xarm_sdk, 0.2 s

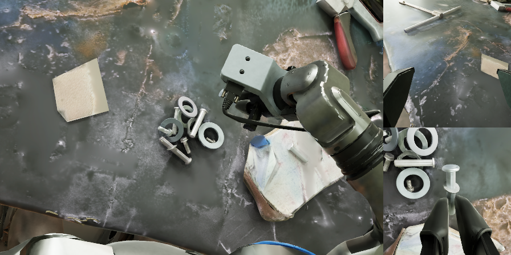R 278 -59 66, -2 12 -99, 98 -18 -4, 7. L 162 341 136, 83 -49 -28, -49 -87 4, 82. Camera 72 245 705, 21 -34 -92, 27 -88 39
right.set_servo_cartesian([277.9, -59.1, 65.7, -177.9, -6.8, 79.6])
right.set_gripper_position(74)
left.set_servo_cartesian([161.9, 340.7, 135.9, 171.8, -73.6, -21.7])
left.set_gripper_position(849)

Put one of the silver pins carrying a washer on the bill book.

right.set_servo_cartesian([274.1, -95.1, 65.8, -176.1, -5.8, 80.4])
right.set_gripper_position(0)
left.set_servo_cartesian([161.9, 340.5, 136.1, 171.8, -73.7, -21.8])
left.set_gripper_position(850)
